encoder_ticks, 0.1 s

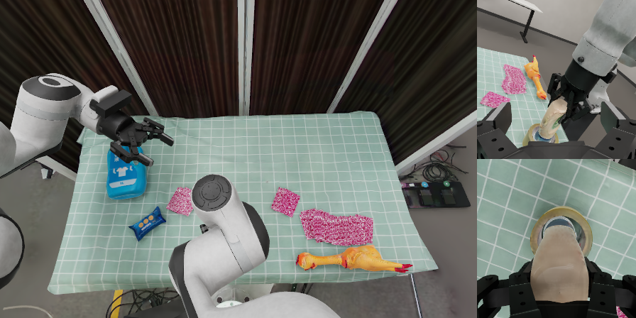R joints -5 -10 45 -150 9 143 142, 333 18 151, 2 -3 -100, -44 90 -3, 38. L joints 27 22 -9 -106 -48 69 68, 475 193 313, -40 -88 -23, -86 28 42, 85. Camera 198 -37 890, 42 5 -90, 8 -100 -2
1994,1934,2565,341,2148,3671,3660,38,2357,2296,1940,846,1498,2831,2827,85

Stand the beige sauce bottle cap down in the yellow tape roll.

1980,1994,2573,341,2117,3714,3691,0,2357,2296,1940,846,1498,2831,2827,85
